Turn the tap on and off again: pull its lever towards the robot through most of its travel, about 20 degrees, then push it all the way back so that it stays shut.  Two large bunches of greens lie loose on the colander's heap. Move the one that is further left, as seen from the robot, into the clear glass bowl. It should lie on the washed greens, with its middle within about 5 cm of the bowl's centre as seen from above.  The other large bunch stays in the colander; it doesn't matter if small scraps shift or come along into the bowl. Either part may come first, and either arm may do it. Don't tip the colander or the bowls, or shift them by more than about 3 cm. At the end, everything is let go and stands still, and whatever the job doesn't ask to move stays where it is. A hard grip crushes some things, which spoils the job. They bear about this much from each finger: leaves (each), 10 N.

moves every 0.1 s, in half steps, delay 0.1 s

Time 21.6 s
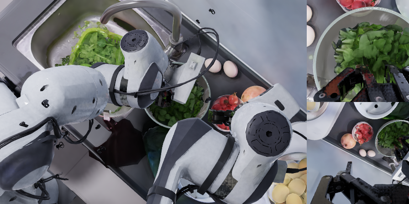C576 R547753304507596528401503512088e484685181 L517828336533594486461500408026e434690285

L504500502
hold
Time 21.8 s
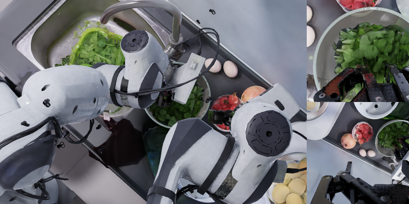C576 R547753304507596528401503512088e484685181 L517829336533593486461500408026e434690285

hold
L501502502500500500528
L501500502500500500528
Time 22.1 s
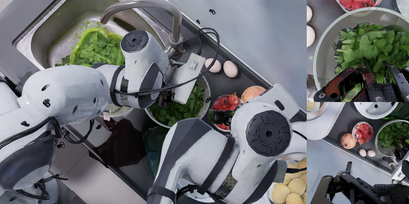C576 R547753304507596528401503512088e484685181 L517829336533593486461500408028e434690285

L501500502500500500525
L500500500500500500515
